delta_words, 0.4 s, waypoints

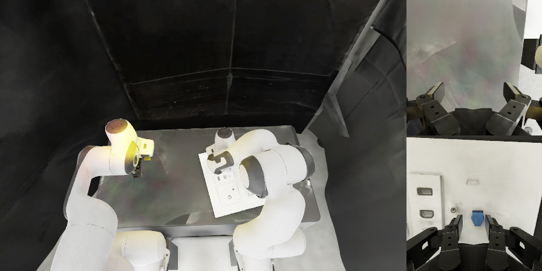R 84 1182 534, 1 100 -1, -29 1 96, 35. L -297 911 400, -2 100 1, 3 1 -100, 85. Camera 1222, -2 85 52, 100 2 0

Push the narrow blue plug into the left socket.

R left 4 down 12 away 6 tipleft 1 open 1
